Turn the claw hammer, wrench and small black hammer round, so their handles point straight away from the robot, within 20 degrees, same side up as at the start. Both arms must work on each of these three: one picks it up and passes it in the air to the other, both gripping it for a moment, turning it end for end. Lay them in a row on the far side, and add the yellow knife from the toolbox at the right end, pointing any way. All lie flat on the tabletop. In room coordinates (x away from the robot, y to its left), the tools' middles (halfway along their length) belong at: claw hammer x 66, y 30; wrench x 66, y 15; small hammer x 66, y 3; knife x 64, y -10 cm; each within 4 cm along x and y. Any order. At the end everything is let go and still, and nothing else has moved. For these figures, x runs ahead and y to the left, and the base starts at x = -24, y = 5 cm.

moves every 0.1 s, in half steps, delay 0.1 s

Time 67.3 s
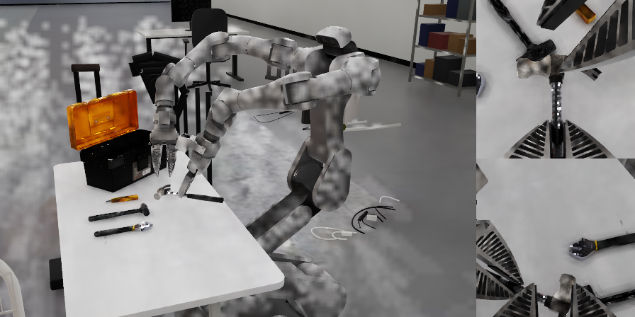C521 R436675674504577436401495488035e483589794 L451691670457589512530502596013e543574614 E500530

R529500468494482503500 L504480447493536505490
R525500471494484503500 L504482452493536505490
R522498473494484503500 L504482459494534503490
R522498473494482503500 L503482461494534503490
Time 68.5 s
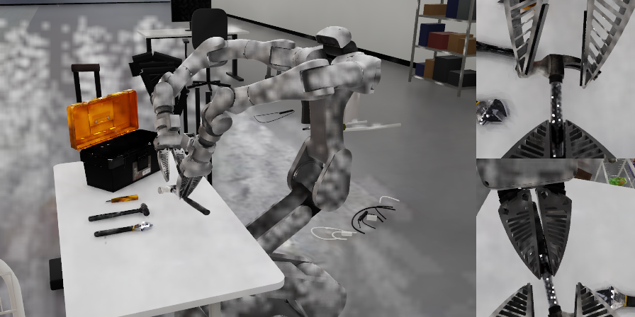C521 R447674663519571432410485459044e480593788 L453685653463589528579514559013e552564606 E500530

R510498487496488503500 L495492488498520503490
R509498484495486504500 L494490485498524503490
R506500490496492503500 L493490492498514503490
R503500495 L493492496
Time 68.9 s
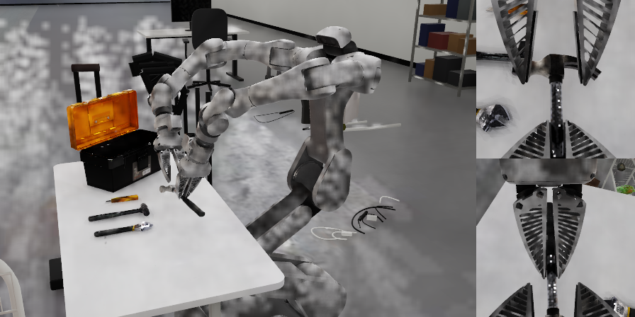C521 R449674661523569432413483453044e479594786 L453684651466589531586516549013e553564606 E500530

L497496498
L497496498
R500498496 L497496498
R500498496
hold
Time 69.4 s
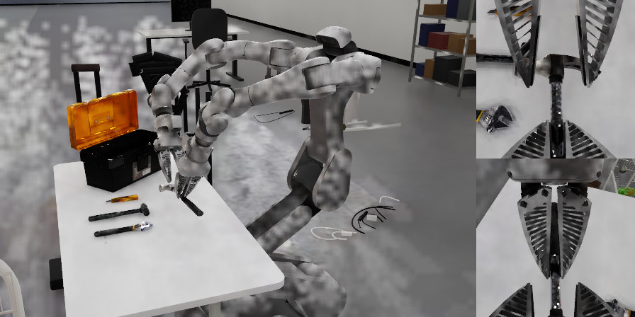C521 R449674661523569432414483453044e479594785 L453684651465589531586517548013e553563606 E500530

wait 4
R499516493
R500528488
R501532487
R502520492
